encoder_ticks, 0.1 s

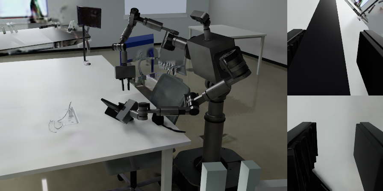R joints 40 35 -41 -90 118 53 139, 406 -330 131, 2 16 -99, -100 8 0, 30. L joints 15 108 -117 -40 -59 57 44, 531 -79 99, 20 -97 -13, -70 -24 67, 40. Camera 1007 1673 840, -32 -88 -34, -94 34 0
2504,2451,1586,1027,3386,2651,3632,30,2218,3277,716,1590,1379,2693,2544,40

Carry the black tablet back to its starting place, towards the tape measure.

2504,2451,1586,1027,3386,2651,3632,29,2201,3269,740,1639,1342,2660,2566,38
